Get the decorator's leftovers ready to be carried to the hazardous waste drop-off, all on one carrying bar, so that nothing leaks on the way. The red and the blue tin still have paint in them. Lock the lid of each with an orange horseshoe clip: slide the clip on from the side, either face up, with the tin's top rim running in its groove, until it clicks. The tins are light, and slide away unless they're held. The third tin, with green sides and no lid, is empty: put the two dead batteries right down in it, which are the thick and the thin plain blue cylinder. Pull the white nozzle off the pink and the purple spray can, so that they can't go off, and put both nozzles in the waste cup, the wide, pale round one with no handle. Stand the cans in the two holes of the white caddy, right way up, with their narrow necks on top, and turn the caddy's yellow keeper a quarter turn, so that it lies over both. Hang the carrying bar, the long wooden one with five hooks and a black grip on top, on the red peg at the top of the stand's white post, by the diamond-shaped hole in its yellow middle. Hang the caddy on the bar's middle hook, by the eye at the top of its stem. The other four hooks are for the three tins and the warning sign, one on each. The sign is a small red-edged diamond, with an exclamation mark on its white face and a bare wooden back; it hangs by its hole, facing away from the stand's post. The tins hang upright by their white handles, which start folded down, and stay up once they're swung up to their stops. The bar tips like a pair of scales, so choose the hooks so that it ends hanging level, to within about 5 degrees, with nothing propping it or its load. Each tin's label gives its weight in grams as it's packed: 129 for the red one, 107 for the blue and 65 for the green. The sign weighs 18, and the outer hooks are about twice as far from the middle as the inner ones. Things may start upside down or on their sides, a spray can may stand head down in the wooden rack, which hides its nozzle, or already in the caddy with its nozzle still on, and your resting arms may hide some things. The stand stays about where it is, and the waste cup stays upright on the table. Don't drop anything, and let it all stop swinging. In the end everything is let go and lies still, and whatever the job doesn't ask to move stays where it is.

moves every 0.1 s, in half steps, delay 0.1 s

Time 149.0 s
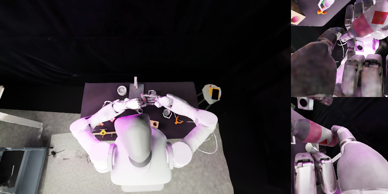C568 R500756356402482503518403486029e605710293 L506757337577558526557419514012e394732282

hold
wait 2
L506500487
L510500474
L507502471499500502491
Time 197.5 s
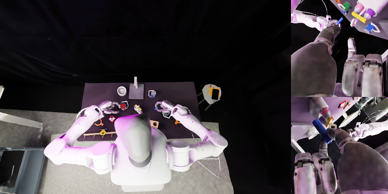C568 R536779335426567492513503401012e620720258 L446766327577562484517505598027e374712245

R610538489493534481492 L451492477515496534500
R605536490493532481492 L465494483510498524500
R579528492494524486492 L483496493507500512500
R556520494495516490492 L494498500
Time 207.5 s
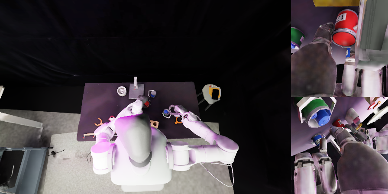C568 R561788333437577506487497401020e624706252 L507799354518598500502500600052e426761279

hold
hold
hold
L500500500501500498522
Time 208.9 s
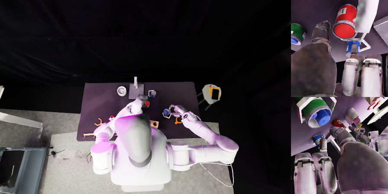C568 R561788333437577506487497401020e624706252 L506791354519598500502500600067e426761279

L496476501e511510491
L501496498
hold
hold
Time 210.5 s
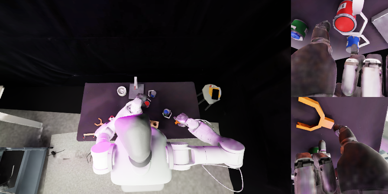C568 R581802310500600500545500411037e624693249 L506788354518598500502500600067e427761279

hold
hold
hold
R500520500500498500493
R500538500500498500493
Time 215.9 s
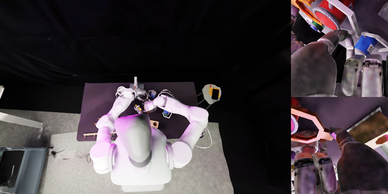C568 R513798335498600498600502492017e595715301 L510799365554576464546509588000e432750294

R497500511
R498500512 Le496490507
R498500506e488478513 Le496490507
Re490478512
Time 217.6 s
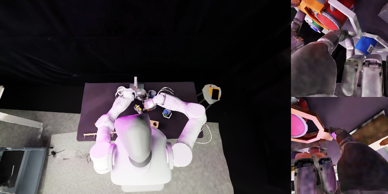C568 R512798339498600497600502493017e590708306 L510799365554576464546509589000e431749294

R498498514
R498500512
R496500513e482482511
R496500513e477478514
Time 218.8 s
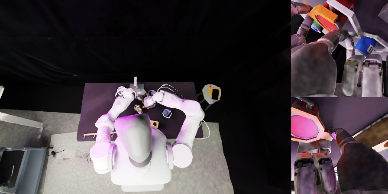C568 R511798344498600497600502493017e583704309 L510799365554576464546509589000e431748294

R500500500501500502522 L495496509
R501500498501500502522 L490492518
R502500499500500500515 L488486519
Re488482505 L489484516
R502480499e493464504 L493490510
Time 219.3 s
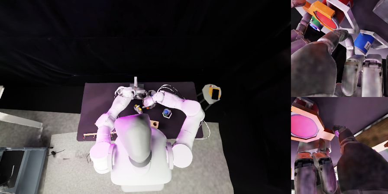C568 R512798344497600498600503493033e584702309 L508797368554576464546509588000e432747296

R501456498 L496496505
R502456499
R503464497
R501480496e498476499 Le496490507
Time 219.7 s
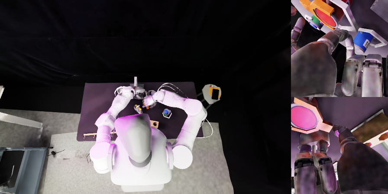C568 R512790343497600498600503493033e584696309 L508796368554576464546509588000e431746296

R500494500e493484502 Le496490505
hold
hold
hold
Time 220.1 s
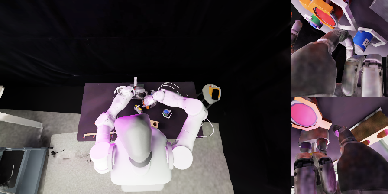C568 R512789343497600498600503493033e584694309 L508796369554576464546509589000e431745297

hold
hold
hold
hold
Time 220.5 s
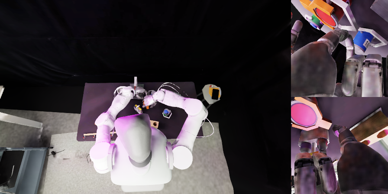C568 R512789343497600498600503493033e585693308 L508796369554576464546509588000e431745297

R520488497500516500500 L500500500499500502540
R537476494499530502500 L500500500499502502540
R557456496489540507500 L506486473501494504540
R568440497481548513500 L512474447500486506527
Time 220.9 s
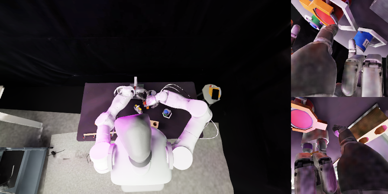C568 R518783342494600495596505474033e593691302 L509795367553577466544509589044e429747295

R573432499476550518500e577474431 L511472449500476508517
R573428501475550520500e570480427 L519468464499470510506
R573428499473548521500 L531472507501460511500
R573430499472548523500 L540476547503452511500e540506512
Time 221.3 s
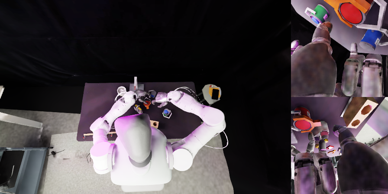C568 R534768341475595482579509439033e608688287 L513789361554581479521512597060e424751289

R570434496472548523500 L540500575510462509500e558492530
R569436491472546523500 L531524593517472511500
R562446487474542524500 L519528575516482509500
R555456485477540522500 L516522553513492506500
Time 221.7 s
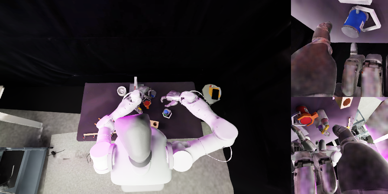C568 R548755340452584475552505415033e619691269 L519791378551586499497503600060e434751293

R541472487480530517500 L507512527506498502500
R528480490486520512500 L507500506
R514490494494510507500
R504498499
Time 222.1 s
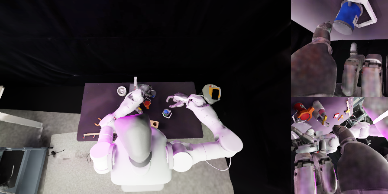C568 R554751337440576476538500407033e623695258 L520793381551586502496500600060e438750295

hold
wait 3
L510520501
L523540501
L527544500
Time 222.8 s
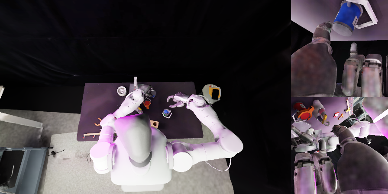C568 R554751337440576476538500407033e623696258 L523798382551586502496500600060e441750295

L525540499
L513522498
L505504497
hold
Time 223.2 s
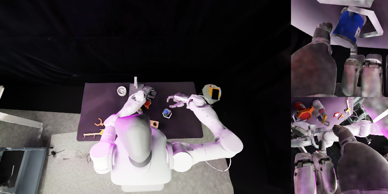C568 R554751337440576476538500407033e623696258 L525802381551586502496500600060e445750295

hold
L498502501499500502460
L498502501499500502460
L500500500500500500460
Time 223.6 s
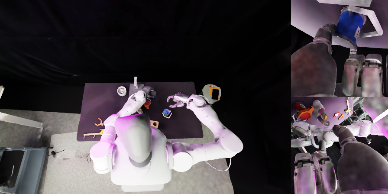C568 R554751337440576476538500407033e623696258 L525802382550586502496500600046e445750295

L500500500500500500460
L500500500500500500460
hold
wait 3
R500500500500500500540 L498472499
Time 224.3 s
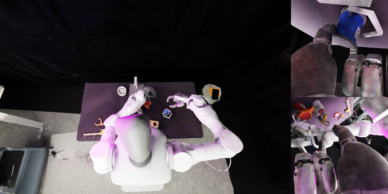C568 R554751337440576476538500407033e623696258 L525802382550586502496500600046e444750295

R500500500500500500540 L496444499499498498490
R500500500500500500540 L476450495497494482490
R500500500500500500524 L460466488492492471490
R500500500500500500512 L448478486489490467490
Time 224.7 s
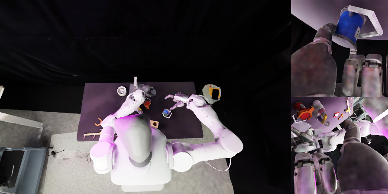C568 R554751337440576476538500407091e623696258 L521792380560580501493504600046e437752292

L450478487490490464490
L447480482491488462490
L447478480491488462490e444518458
R472502504500500506500 L450476479491486460490e448516457
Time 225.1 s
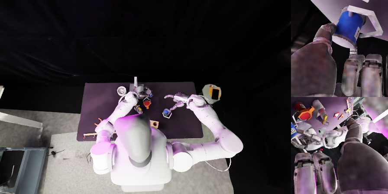C568 R554751337440576476538500407092e623695260 L510787376580560501488514598046e427758283

R443504508500500513500 L451476477493486460490
R414506510499500518500 L450474472494486458490
R395508510498500522500 L448470472492484456490
R386510510499500525500 L442464464493478448490
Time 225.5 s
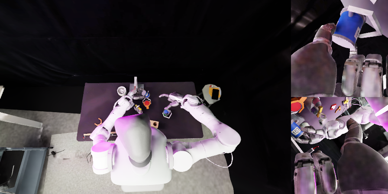C568 R537752340430567476537505407092e619693270 L500781371594532509483525595046e418762271

R384510511499500525500 L438458456493474439490
R383510513499498525500 L430456448491474439490
R383510513499498525500e451536579 L427450443491472439490
R382508511499498525500e449550572 L423446435492470443490
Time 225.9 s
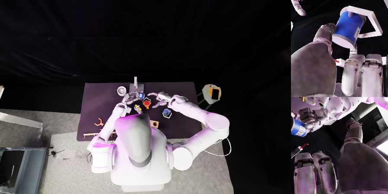C568 R512753343419553476535512407092e610695287 L486770360595488528479539590046e413766251

R384510511498500527500 L419442430492468450490e473492394
R388508511499500525500 L421444430491470460490e467478402
R395508508498500522500 L427448430492474471490
R421504506499498516500 L445460446494482479490
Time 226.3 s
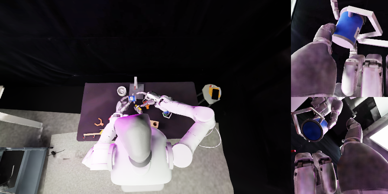C568 R489755346410537476532517407092e598705299 L469758346579462548474552582046e409765231

R444504504500498513500e468550516 L463472462494488486490
R472502504500500506500e489538501 L480486482498492493490
R494502500 L495498496
R500498500
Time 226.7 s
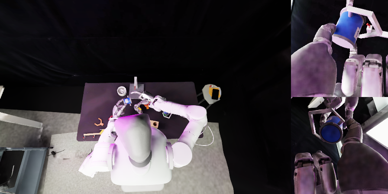C568 R482755347409532476531519407092e593712303 L464754341574459554473555579046e408762222

hold
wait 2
R478508496
R457516489
R452518486
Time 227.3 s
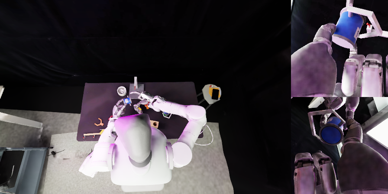C568 R478757346409533476531519407092e591714304 L464754341573459554473555579046e408762222

R455516489501500502500e475532507
R475510493e487526500
R494504498
hold
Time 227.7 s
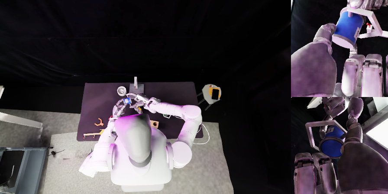C568 R472759344408532476531520407092e587718305 L464754341573459554473555579046e408762222

hold
hold
R499500498500500500460
R500500500500500500460
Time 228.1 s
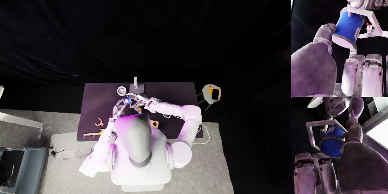C568 R472759344408532476531520407079e587718305 L464754341573459554473555579046e408762222

R500500500500500500460
R500500500500500500460
R500500500500500500460
hold
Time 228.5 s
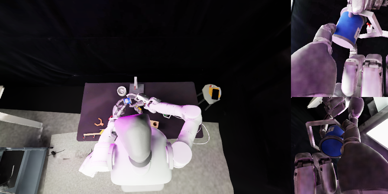C568 R472759344408532476531520407079e587718305 L464754341573459554473555579046e408762222

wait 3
L501500498500502500524
L501500498500502500524
L500500500500500500521
L498500499500498500505
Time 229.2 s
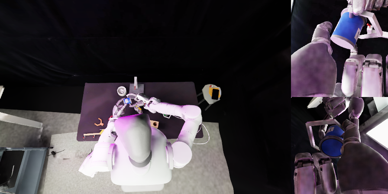C568 R472759344408532476531520407079e587718305 L464754341574459553473555579064e408762222

hold
hold
hold
L481510488
L462520474
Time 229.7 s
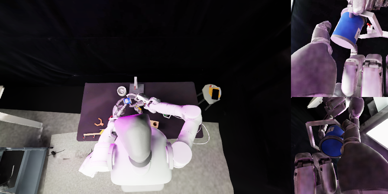C568 R472759344408532476531520407079e587718305 L463755340573458554473555579065e407761221

L463524470
L468520474
L481510486
L495504496
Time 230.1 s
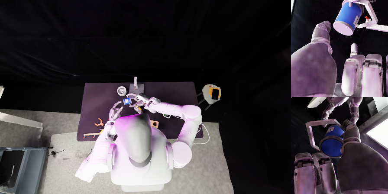C568 R472759344408532476531520407079e587718305 L456759335573459554473555579065e405758216

hold
hold
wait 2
R496510499511494491490 L497500497504508514473
R492522498522486482490 L491502495508514528473
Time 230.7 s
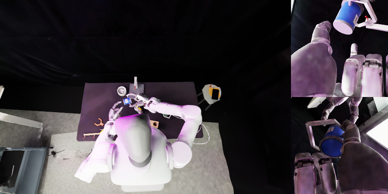C568 R472760344410535476533522408079e585716306 L456759335576461552473553580052e402755216

R489530497531480474490 L478512491510518543488
R487538496539474468490 L469520486511522553500
R486540498542472464490 L460528482510524557500
R484540497542472464490e461472520 L454534478510524557500
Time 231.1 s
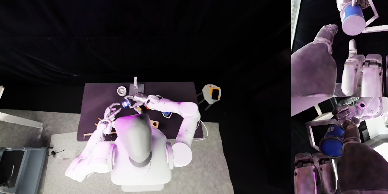C568 R469768343426562474555535424079e579710310 L450763332592488536470535589038e391744219

R484540497542472464490e457474517 L452540477509522559500
R484542497542472464490 L451540477509522559500e449414524
R484542497542472464490 L451540475508524559500e457418525
R485542495542472464490 L451542475508524559500
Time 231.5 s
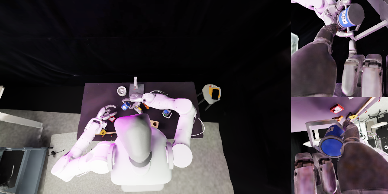C568 R466777343451585484579537451079e568703314 L439771327594528521474516595038e381729223

R485540495544472465490 L451544475508522559500
R482540497544472465490 L449544476508522559500
R482542497542472463490 L449544476508522559500
R485542495542472463490 L449542474508522557500
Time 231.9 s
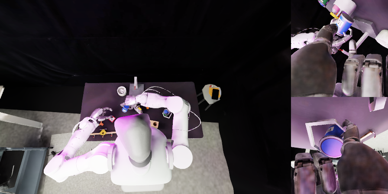C568 R463787342477597507595524480079e555697316 L428780322575566509488501599038e378720223

R485538495541474466490 L448544472508524557500
R485536495538474470490e451502496 L446544471508524559500
R489528497528480477490e473516498 L443546466506522558500
R492520498519488485490 L442550462504522557500
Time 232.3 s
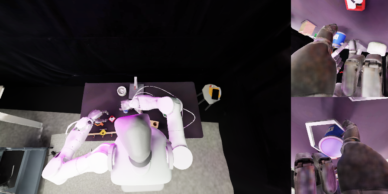C568 R461794341495595531600504501079e543694315 L417790315540592503508494600038e378717220

R496510499509494492490 L442552458503522553500
L443550454502522551500
Re525526506 L457538462499516537500
Re529532507 L468528474499510525500
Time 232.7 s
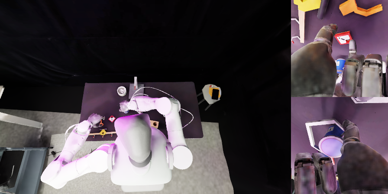C568 R460795341498594534600501505079e542696315 L405800306506600500524499597038e379716216

L483514487500506513500
L497502497
hold
hold
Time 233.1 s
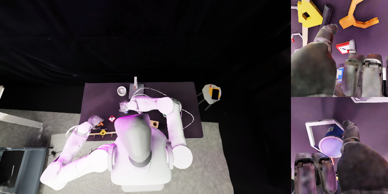C568 R460795341497594534600501504079e544698315 L403802305500600500527500596038e379715215

hold
hold
hold
hold
